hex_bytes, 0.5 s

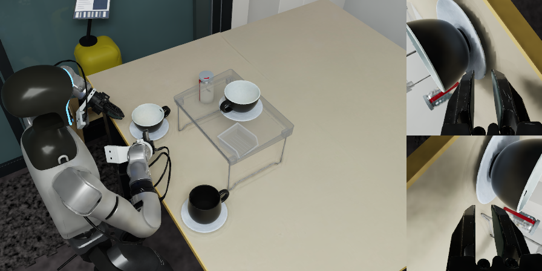R -169 967 867, -1 59 81, -14 -80 59, 15. L -270 980 998, 79 58 -20, -51 80 30, 16. Camera 1020, 0 73 68, 100 -1 0

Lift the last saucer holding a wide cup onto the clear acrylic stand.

85C7B989B80784077FD23800800800800800800CF3
